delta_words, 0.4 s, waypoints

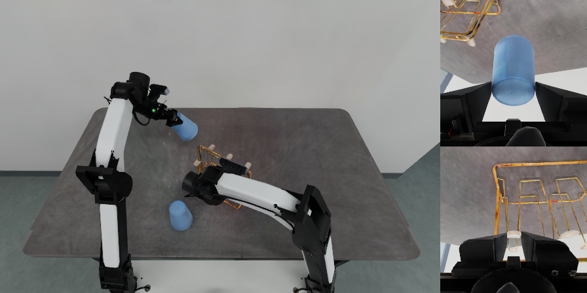R 46 679 384, 39 71 59, -82 -2 57, 21. L -170 569 595, 52 77 38, -76 22 61, 60. Camera 823, 0 78 63, 100 0 0

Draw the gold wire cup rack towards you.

R right 2 down 2 near 49 cw 1 tipright 1 close 21 L right 0 tipaway 0 close 40
